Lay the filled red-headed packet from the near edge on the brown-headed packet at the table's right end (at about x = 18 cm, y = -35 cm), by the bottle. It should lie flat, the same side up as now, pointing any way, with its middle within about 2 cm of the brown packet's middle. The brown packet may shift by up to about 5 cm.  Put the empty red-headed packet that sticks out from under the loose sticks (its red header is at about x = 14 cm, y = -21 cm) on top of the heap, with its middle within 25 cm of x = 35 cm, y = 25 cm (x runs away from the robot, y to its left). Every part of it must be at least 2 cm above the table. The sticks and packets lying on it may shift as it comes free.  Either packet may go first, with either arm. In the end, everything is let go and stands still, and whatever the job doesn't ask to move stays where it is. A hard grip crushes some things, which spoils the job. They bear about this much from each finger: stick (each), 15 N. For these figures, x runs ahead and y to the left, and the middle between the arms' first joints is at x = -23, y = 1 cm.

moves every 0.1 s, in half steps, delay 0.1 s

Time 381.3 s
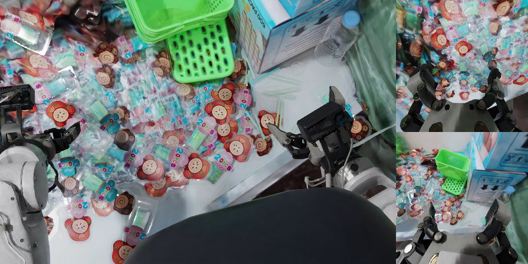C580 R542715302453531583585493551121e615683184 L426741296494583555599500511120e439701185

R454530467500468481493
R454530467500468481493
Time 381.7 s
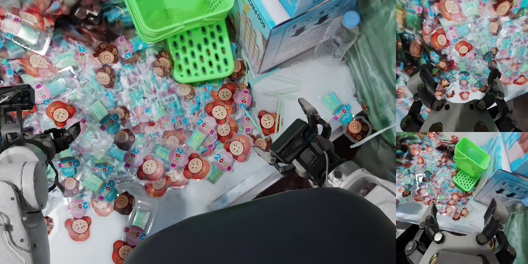C580 R533721294440539570569481570113e621682190 L426741296494583555599500511120e439701185

R454528469502466482500
R456528469502468482495
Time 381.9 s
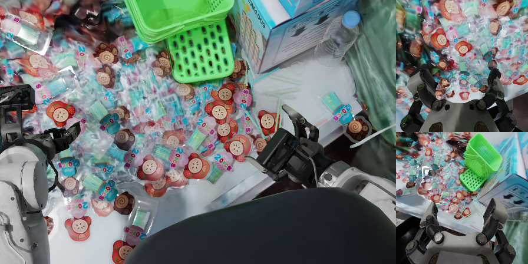C580 R528724291435543562558476578110e623683195 L426741296494583555599500511120e439701185

R454528469500468481500
R453528471501468479500
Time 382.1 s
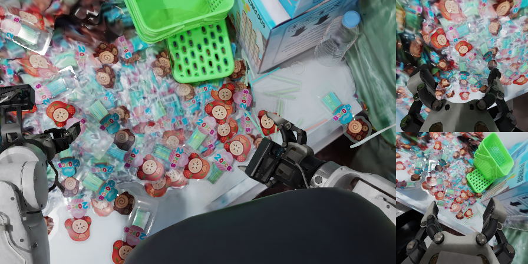C580 R523728287431548554547472584108e624684200 L426741296494583555599500511120e439701185

R453528471503468480500
R453526471502466482495
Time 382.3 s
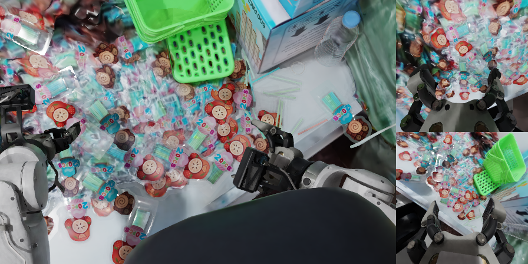C580 R519731283429553546534469589107e624686205 L426741296494583555599500511120e439701185

R453526471502468482495
R454526473502468482494
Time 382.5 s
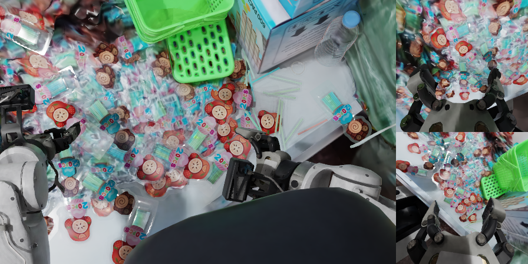C580 R514734280428558537521467592104e623688210 L426741296494583555599500511120e439701185

R451526470502468482500
R452524474502468482495
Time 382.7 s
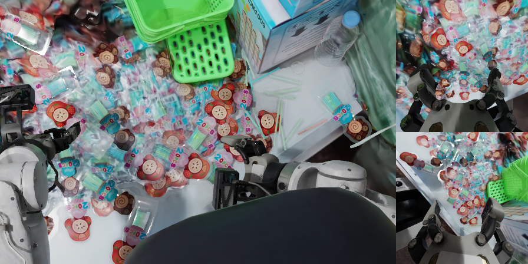C580 R510738276428563529507465594101e620691214 L426741296494583555599500511120e439701185

R451524472502468484500
R452524474502468484495
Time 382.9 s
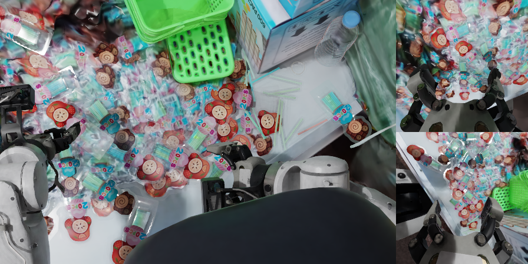C580 R506741272430568520493465593098e616694219 L426741296494583555599500511120e439701185

R453526471502468482500
R451524472502468482495
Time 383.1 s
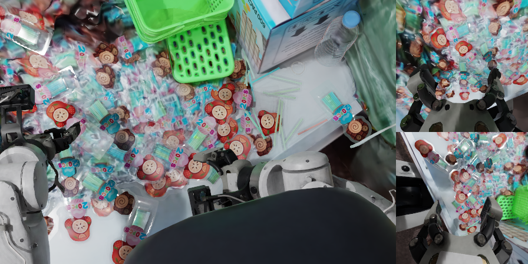C580 R502744269433573512479466592095e612697223 L426741296494583555599500511120e439701185

R449524471502468482500e452514574
R450524474502468484495e453506583
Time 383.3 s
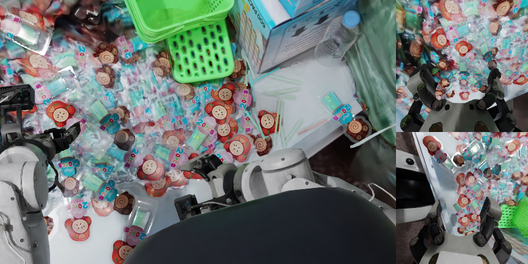C580 R497747265437578505466467588092e606699229 L426741296494583555599500511120e439701185

R454528473503466480500
R452528473503468480500
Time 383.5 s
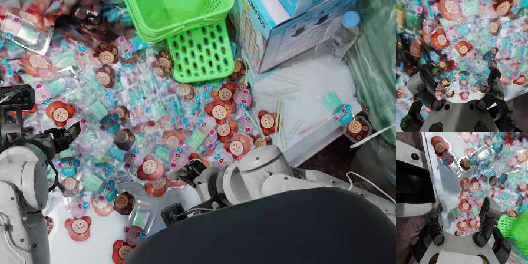C580 R493750262443582498454470583090e601700236 L426741296494583555599500511120e439701185

R449524469502468484500e432500565
R451526470502468484495e432490573
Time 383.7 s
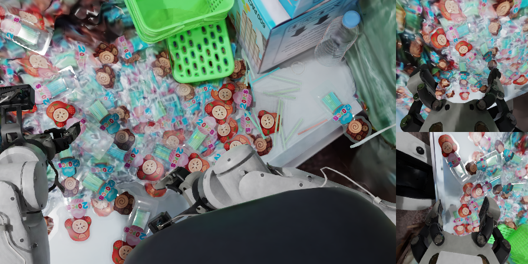C580 R488753259449586491442473577089e593701241 L426741296494583555599500511120e439701185

R455530478505466480495
R454532473503466480493
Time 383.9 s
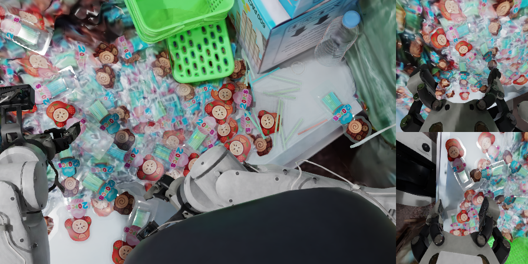C580 R484756255456589486432477569086e586700248 L426741296494583555599500511120e439701185

R454532473503468480495
R457540476505468480494
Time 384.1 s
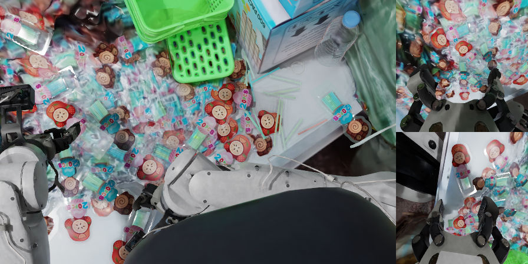C580 R479759252465592481422483561082e578698254 L426741296494583555599500511120e439701185

R459540479504468482500e399444568
R476528489503480486500e429452549
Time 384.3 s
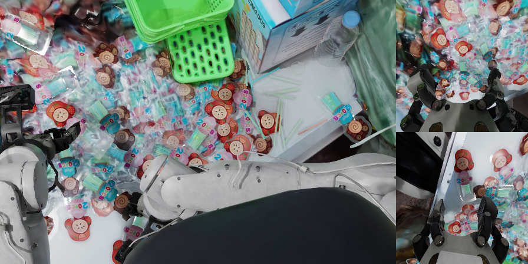C580 R475763248473594478415488551079e569694261 L426741296494583555599500511120e439701185

R482526502506486489500
R483530494503486491500
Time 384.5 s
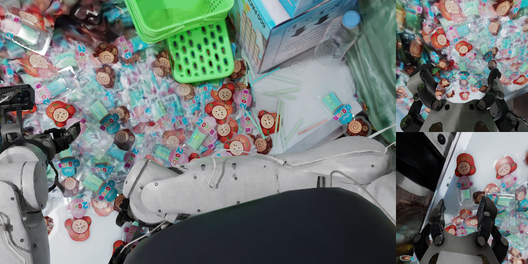C580 R473766247479595477411491545078e561690265 L426741296494583555599500511120e439701185

R483526488501486492500e445470512
R487522495503488492500e453470513
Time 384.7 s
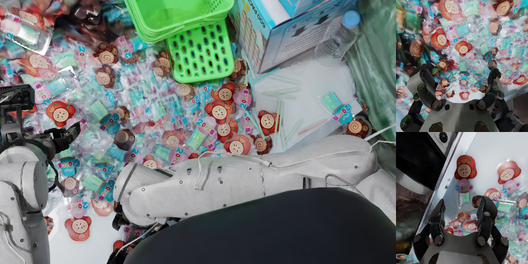C580 R471769246483596476409494541078e556688265 L426741296494583555599500511120e439701185

R489518500504492495500
R494510500
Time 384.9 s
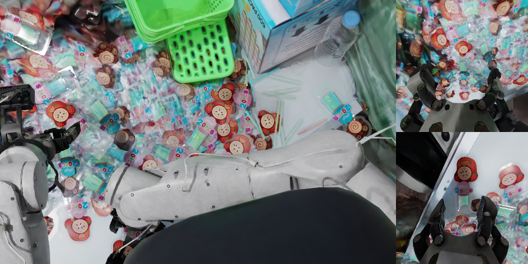C580 R470771245486596476407495537078e551685266 L426741296494583555599500511120e439701185

R496510499501496498494e477476511
R494512498499494496494e468470512
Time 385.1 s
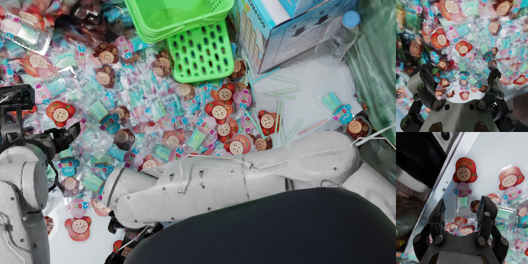C580 R469772245486596476407496536077e549684266 L426741296494583555599500511120e439701185

R496512505504494495500
R496512501503496497500
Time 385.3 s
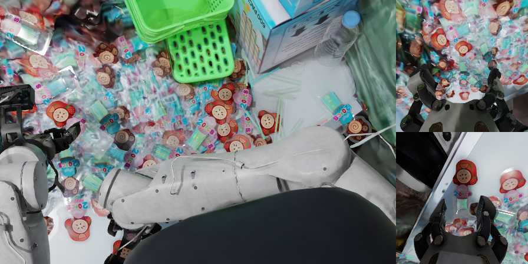C580 R468773245488596476406497534073e546681267 L426741296494583555599500511120e439701185

R493512495501494496500e468478501
R496508494e470470506
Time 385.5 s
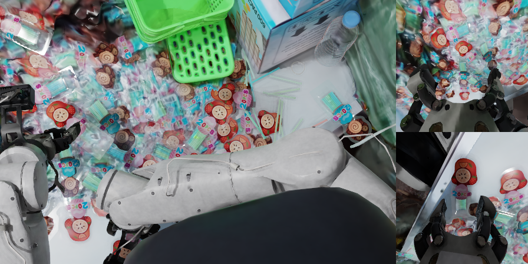C580 R468774244490596476406498533072e544680267 L426741296494583555599500511120e439701185

R499502508
R501502509
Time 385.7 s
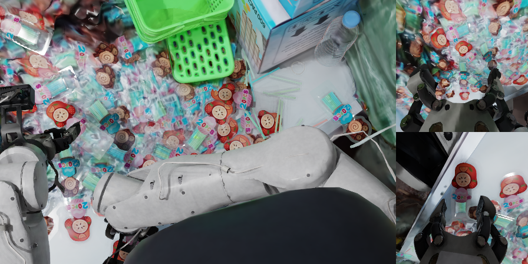C580 R467775243491597476405499532072e541678267 L426741296494583555599500511120e439701185

hold
hold
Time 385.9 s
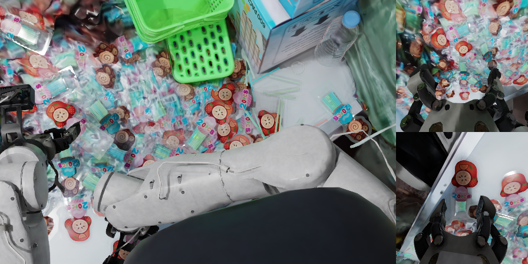C580 R467775244491597476405499532072e541677267 L426741296494583555599500511120e439701185

hold
hold
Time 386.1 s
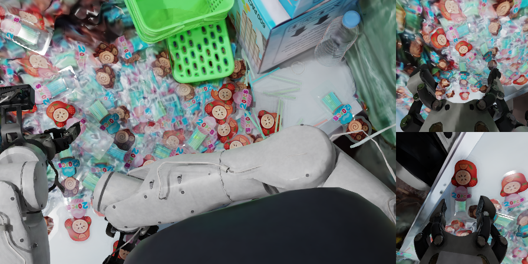C580 R467775244491597476405499531072e541677267 L426741296494583555599500511120e439701185

R502506501
R504512501500502500500
R506514502
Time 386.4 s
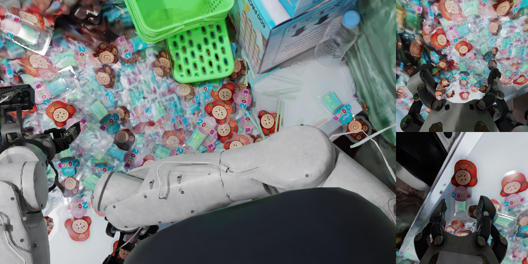C580 R467775244491597477405499532072e541678267 L426741296494583555599500511120e439701185

R504516499498504499500e490486505
R504516499e485482505
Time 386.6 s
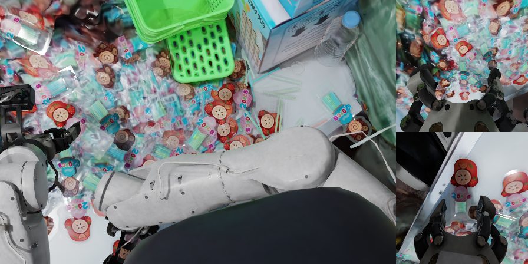C580 R468777244490597476406499533072e540677267 L426741296494583555599500511120e439701185

R506514508
R502512505
